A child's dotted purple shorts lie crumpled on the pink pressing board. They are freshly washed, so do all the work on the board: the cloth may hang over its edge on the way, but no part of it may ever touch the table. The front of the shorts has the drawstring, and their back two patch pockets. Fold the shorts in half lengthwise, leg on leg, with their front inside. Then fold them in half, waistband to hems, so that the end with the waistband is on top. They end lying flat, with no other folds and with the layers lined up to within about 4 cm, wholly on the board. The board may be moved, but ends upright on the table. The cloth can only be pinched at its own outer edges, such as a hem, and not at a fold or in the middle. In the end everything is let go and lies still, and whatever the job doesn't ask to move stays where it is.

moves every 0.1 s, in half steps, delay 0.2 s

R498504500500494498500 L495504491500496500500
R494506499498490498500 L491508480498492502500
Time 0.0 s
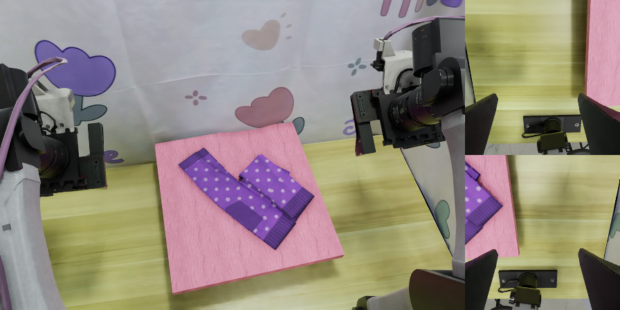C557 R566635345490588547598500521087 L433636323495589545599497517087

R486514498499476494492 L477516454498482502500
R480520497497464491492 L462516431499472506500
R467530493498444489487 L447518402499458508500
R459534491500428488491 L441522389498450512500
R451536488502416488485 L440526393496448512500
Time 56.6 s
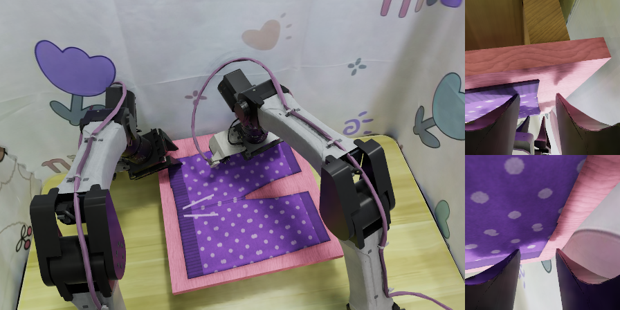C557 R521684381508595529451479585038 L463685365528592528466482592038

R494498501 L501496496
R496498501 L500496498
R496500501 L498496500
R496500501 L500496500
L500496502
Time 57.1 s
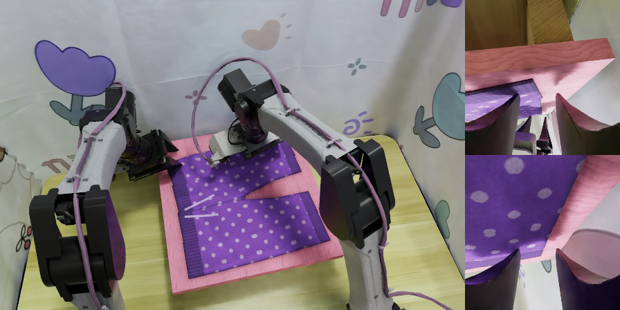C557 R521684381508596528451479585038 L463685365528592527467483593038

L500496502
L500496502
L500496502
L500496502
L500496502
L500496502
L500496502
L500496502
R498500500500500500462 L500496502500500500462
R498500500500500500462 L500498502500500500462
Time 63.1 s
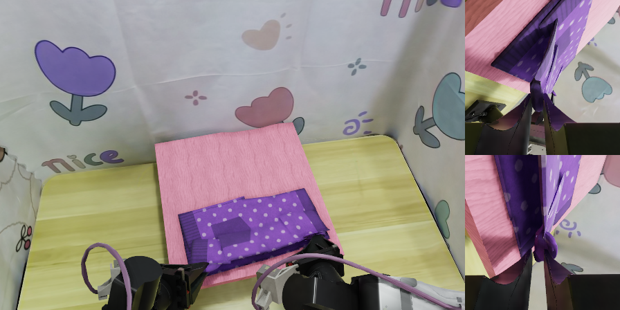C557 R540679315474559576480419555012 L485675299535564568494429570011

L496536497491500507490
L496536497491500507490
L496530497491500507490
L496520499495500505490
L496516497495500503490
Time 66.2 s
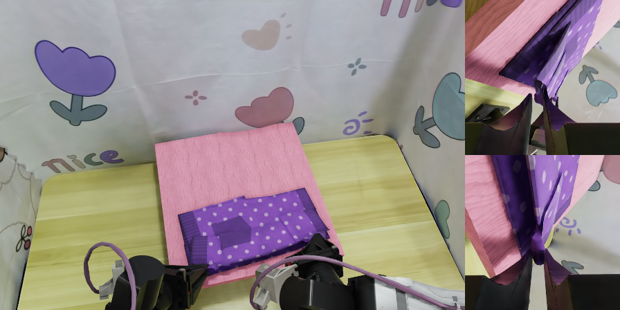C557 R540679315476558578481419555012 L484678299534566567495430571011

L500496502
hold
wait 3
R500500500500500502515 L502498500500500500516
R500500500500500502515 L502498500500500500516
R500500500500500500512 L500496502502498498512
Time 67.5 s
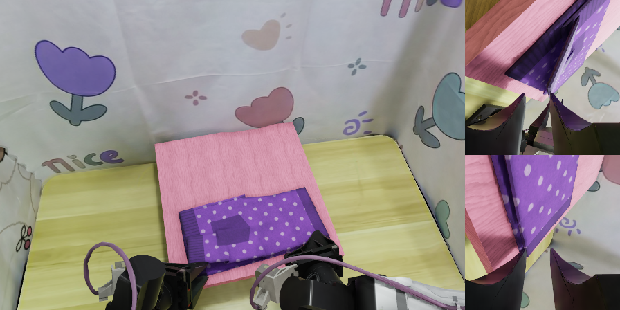C557 R540679315475558578481419555025 L484679299533567566495431572026

R509472481 L494466485
R508452473503504505500 L490450476
R487432470495520521500 L475414466506498501500
R467424466486534536500 L461394455507496505500
R437436476476554547505 L430384456508488524500
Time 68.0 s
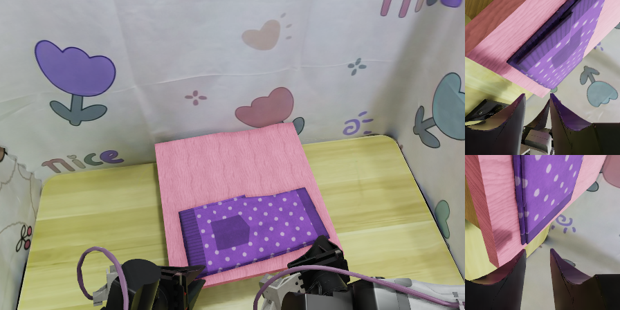C557 R541672310479562576474422556025 L481671293531569565495433574026

R420456483470566550505 L407386461510484542500
R408476492462572549505 L393412475500484561500
R404486495458572548500 L388438488490486573500
R397494496456570548500 L387466498474502577500
R391496495456568550500 L384476502461516577500
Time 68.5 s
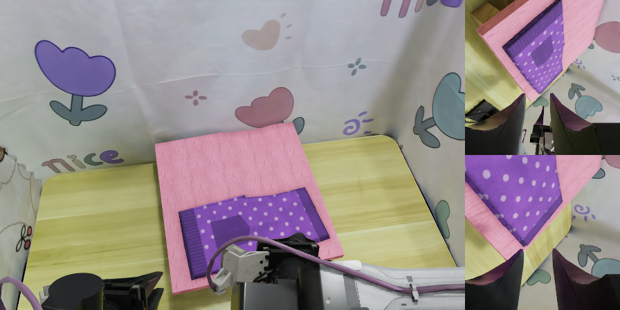C557 R523663308489570571514430570031 L462651286501573569497431573026

R389506495454568549505 L392486505453542569500
R389512495454568547505 L403492509448560563500
R392522493452568545505 L406498507447568554500
R392530489453570543500 L406498507448572548500
R401544486451572539500 L404498507451574543500
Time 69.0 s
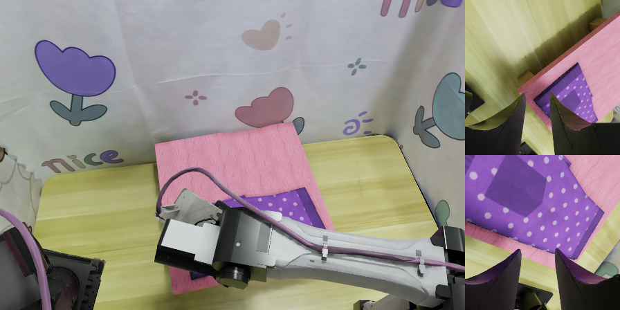C557 R500663310493584554560460569037 L440647290476584548530459586026

R405550485452574537500 L406498507451576539500
R419552485457568532500 L416498507458572534500
R428548484461562526500 L424498506465566529500
R447534488471548520500 L443496501474550522500
R459522493477538517500 L458490499483538518500
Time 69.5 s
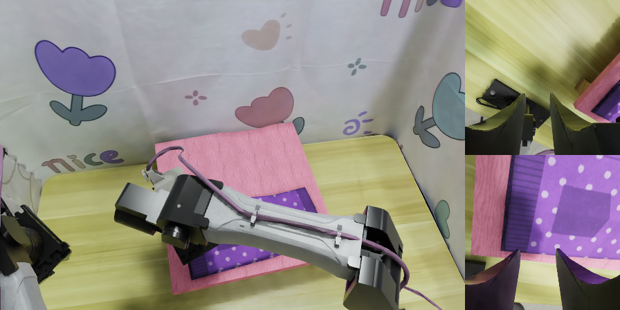C557 R483673309494594533589490545038 L423649294477592532570493571026

R474510498486524512500 L472490500492522513500
R481502503491516509500 L482492499496512510500
R489500504493512505500 L486494498499506506500
R491500507495508503500 L488494500
R495502507496508501500 L490494500
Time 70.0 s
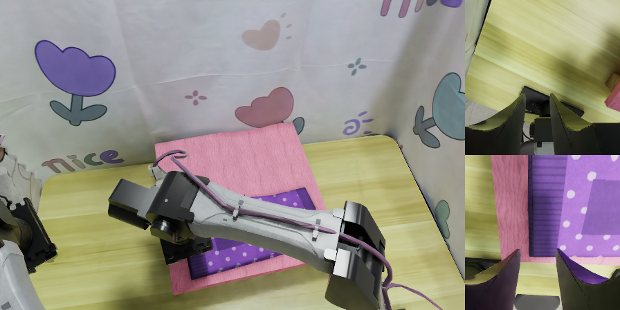C557 R478676308492596527594499533038 L419649294476593529580503559026

R495502507498506502500 L490494500
R499502506498506502500 L492494501
L496496501
hold
hold
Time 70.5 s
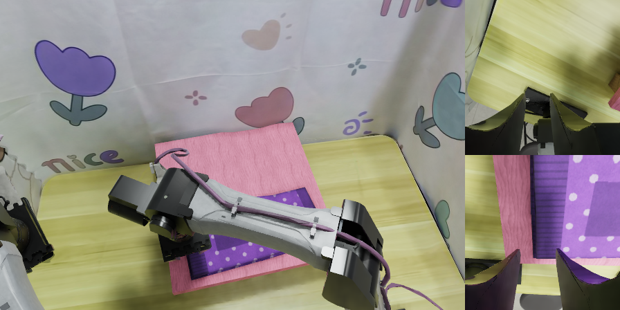C557 R478676309492596526595500530038 L418648294474592529581504559026

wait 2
R502506502
R502510502
R506522503
R510530500
R518534499499500494500
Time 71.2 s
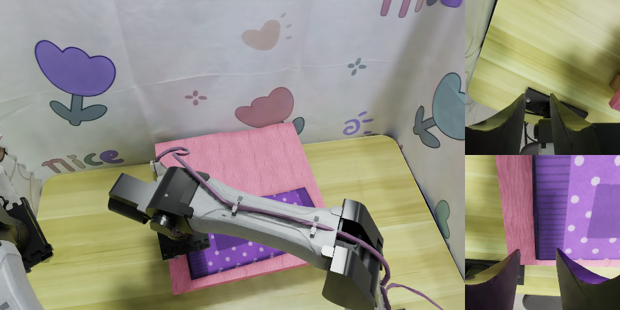C557 R476676309489596526595502530038 L418648294474592529581504559026

R517528497
R515524496
R513524496
R513520496
R515518496
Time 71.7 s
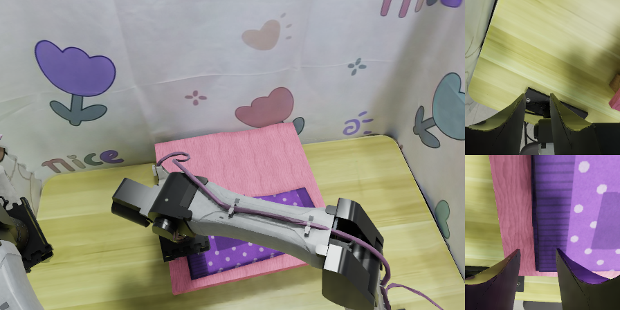C557 R477681310491596526596501530038 L418648294474592529581504559026

R513518496
R513514496
R515512496
R513512496
R515512496
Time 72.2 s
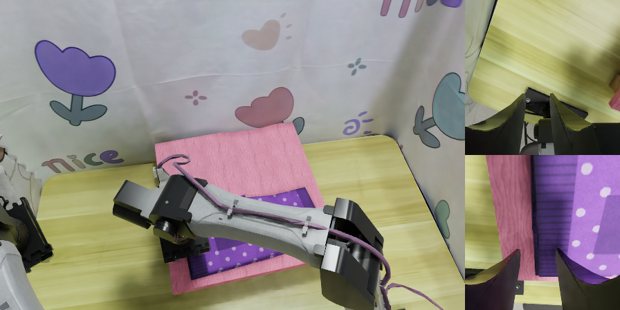C557 R477682310491596526596501530038 L418648294474592529581504559026

R515512496
R513512496
R513510496
R513510496
R513510496
R513510496
R513510496
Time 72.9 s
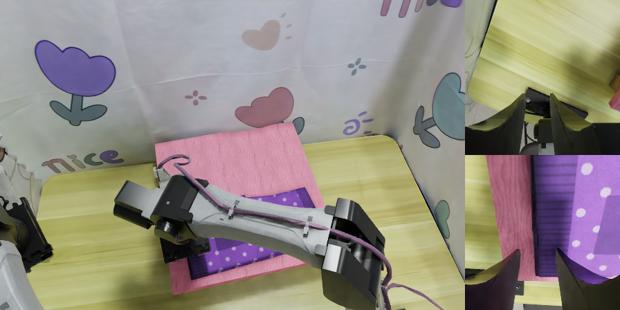C557 R477683310490596526596502530038 L418648294474592529581504559026

R513510496
R513510496
R513510496
R513506494499498494462
R513504494499498494462
R505504493498498498482
R509506491497498495489
R507506493497498495489
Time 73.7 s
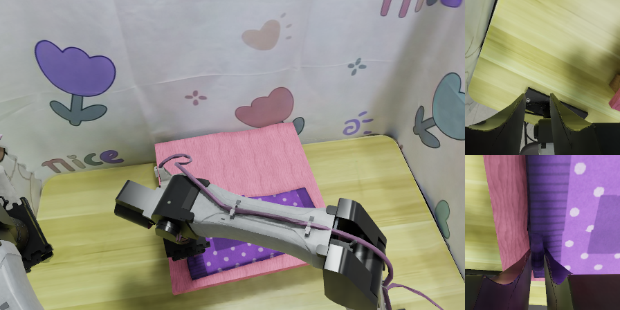C557 R477682310490596527596501529012 L418648294474592529581504559026

R507506493499498496489
R507506493
R507506493
R507506495
R505506497
R500500500500500500490
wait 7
R498488498499500506490
R494476497496500512490
R491442493492500525490
R485406492487498541490
R481364495485500558490
R476336498485500569490
R498334502488496561490
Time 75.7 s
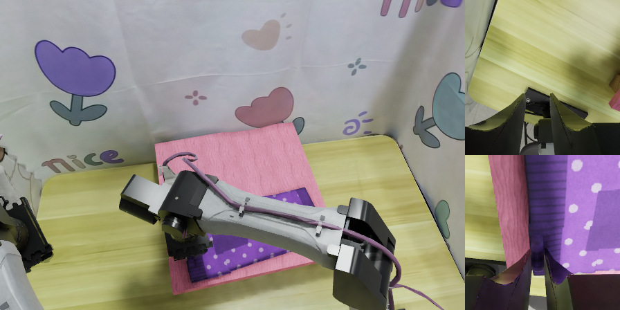C557 R477672309476595520594518527012 L418648294474592529581504559026

R515338504490492549490
R548354518497492534490
R573366528502494525490
R594388533504492525490
R603404539505492529490
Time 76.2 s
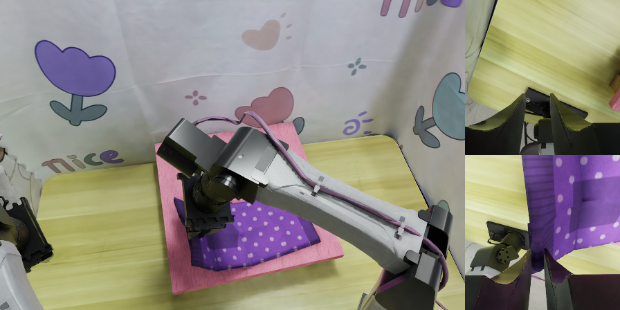C557 R486652312461591512591535523012 L418648294474592529581504559026

R613430538505490531490
R619458531503486531490
R616498524502482529490
R608520521502480529490
R592544519505480529490
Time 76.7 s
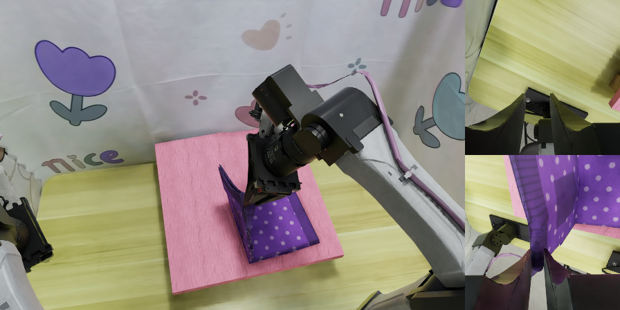C557 R512645322450586512586548517012 L418648294474592529581504559026

R578558518509480530490
R560564516509478534490
R548564514508480540490
R532556515509482544490
R524550516507486544490
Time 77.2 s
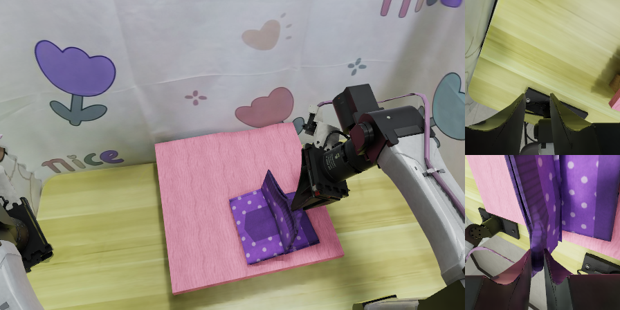C557 R532662326438578505578561515012 L418648294474592529581504559026

R512534514508488536490
R510530512510490524490
R509522509511492510490
R511518510510494502490
R511514510511494496490
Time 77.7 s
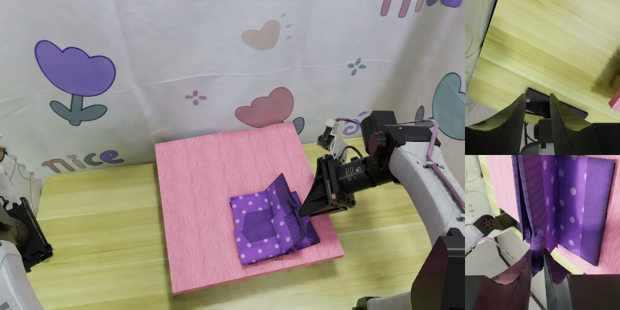C557 R534668327420560502559579516012 L418648294474592529581504559026

R513514510509496493490
R513514510509498491490
R513516510507498491490
R511514508505498493490
R511512506503498492490
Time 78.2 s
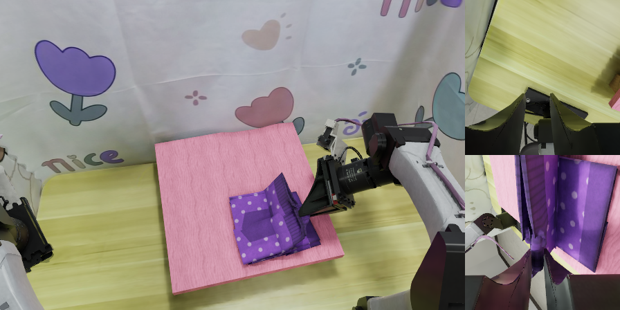C557 R534668327419559503558579519012 L418648294474592529581504559026

R510512504503498492490
R504504501503500496490
R500496500500500500490
R500496500
hold
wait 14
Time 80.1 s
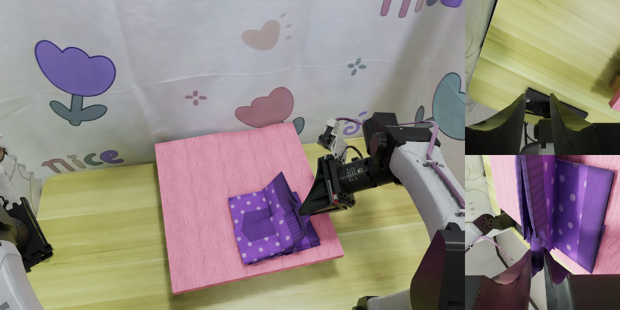C557 R534668328419559503558579519012 L418648294474592529581504559026

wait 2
R498498498
hold
R498498498498500502515
R498498498498500502515
R498498498500500502512
R492490497499500508500
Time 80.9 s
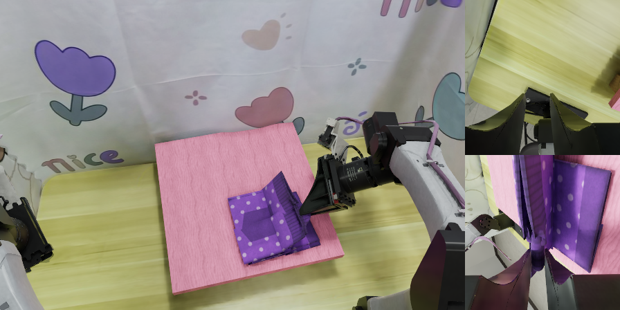C557 R535669328421561503561577520025 L418648294474592529581504559026

R490490496499500508500
R492490499499500508500
R496484499499504508500
R502480498499506506500
R516468501501512504500
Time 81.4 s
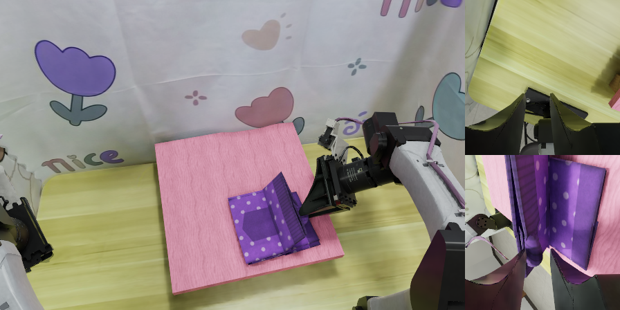C557 R535669328420561503560578519025 L418648294474592529581504559026

R528454502504518503500
R548434506508530503500
R562420506510540502500
R590418504512550486500
R611420501513554472500
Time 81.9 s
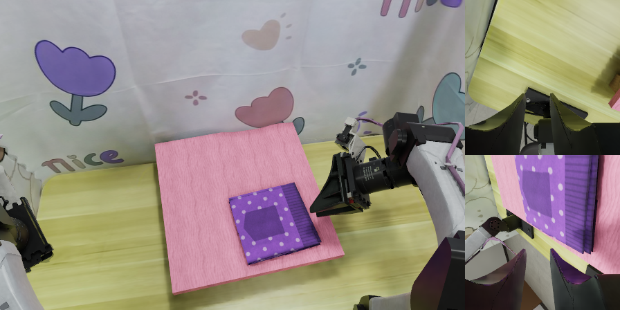C557 R543661327421560514561579506025 L418648294474592529581504559026

R620440499510546449500
R620462495505536432500
R615484490496526420500
R616494486491524416500
R616500482492524412500
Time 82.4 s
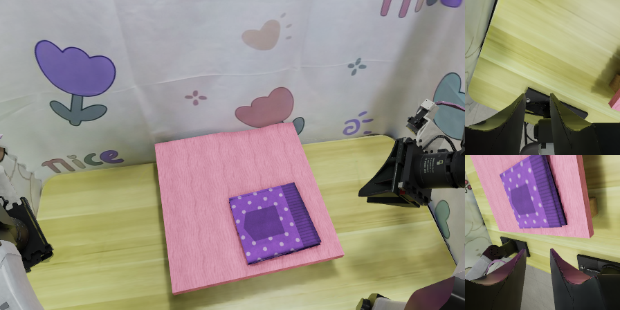C557 R565647328447576539580559492025 L418648294474592529581504559026

R614500482494524410500
R606500482497524417500
R595496487500522423500
R575496488501520441500
R557500487499518457500
